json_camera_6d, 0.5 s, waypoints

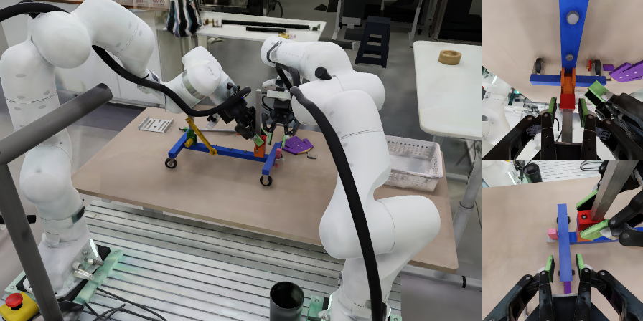R 118 -61 1431, -21 96 -18, -95 -17 25, 38. L 63 -71 1374, 62 74 27, 29 -53 79, 37. Camera 829, 0 -83 -55
{"right": {"position": [0.118, -0.061, 1.431], "rotation": [-0.208, -0.226, -0.952, -0.955, -0.165, 0.248], "gripper": 0.038}, "left": {"position": [0.063, -0.071, 1.374], "rotation": [-0.731, 0.410, 0.545, 0.295, -0.530, 0.795], "gripper": 0.037}}

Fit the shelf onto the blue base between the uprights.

{"right": {"position": [0.112, -0.028, 1.428], "rotation": [-0.207, -0.221, -0.953, -0.955, -0.165, 0.246], "gripper": 0.038}, "left": {"position": [0.063, -0.071, 1.374], "rotation": [-0.731, 0.410, 0.546, 0.295, -0.532, 0.794], "gripper": 0.036}}
